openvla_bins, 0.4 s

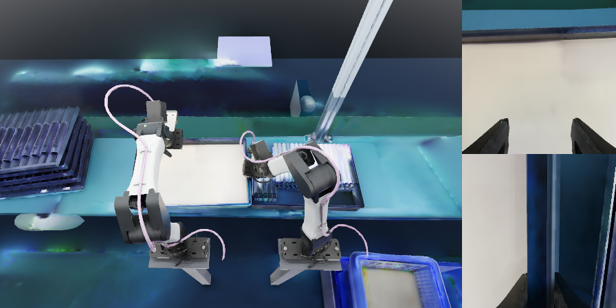R 65 72 1122, -39 14 91, 91 16 37, 13. L -210 -47 949, 3 3 100, 100 0 -3, 41. Camera 1155, -2 -51 -86

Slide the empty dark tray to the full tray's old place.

124 119 128 138 127 133 0 128 128 128 128 128 128 116
